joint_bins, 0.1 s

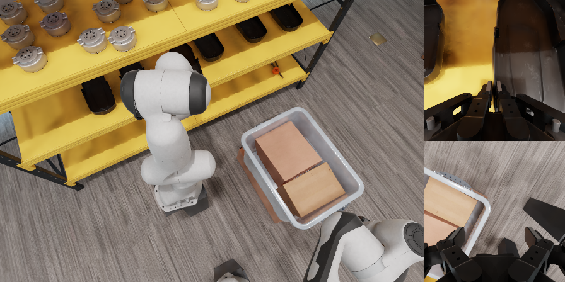R joints 17 -26 -9 -146 -4 120 26, 397 -198 280, 0 1 -100, -87 -50 -1, 85. L joints 71 4 -10 -162 -28 206 -38, 167 716 145, 13 61 -78, 99 -14 5, 5. Camera 4 -4 1167, 16 33 -93, 90 -44 0

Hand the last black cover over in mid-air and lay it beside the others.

128 128 128 128 128 128 128 254 133 134 131 132 134 129 125 1
